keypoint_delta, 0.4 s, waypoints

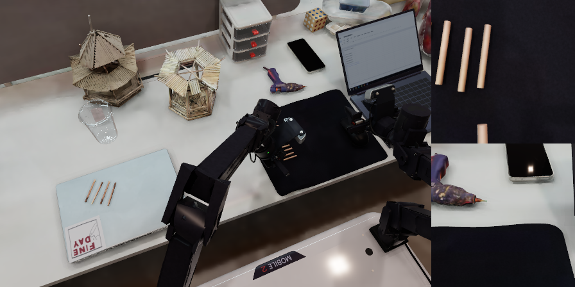R 396 740 578, -32 35 88, 94 0 34, 58. L 169 812 458, 43 88 21, 48 -3 -88, 3. Camera 872, 0 85 53, 100 0 0

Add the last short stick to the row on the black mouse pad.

R500500500496500499504500502 L545502507499501489509501483
